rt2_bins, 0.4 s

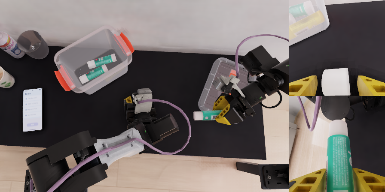R 195 -121 151, -46 77 -45, 70 0 -71, 29. L 279 123 23, 84 18 -52, 11 -98 -16, 46. Camera 109 102 771, 23 -1 -97, -2 -100 0

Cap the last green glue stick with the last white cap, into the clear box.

0 128 128 128 128 128 128 255 125 126 135 144 165 91 130
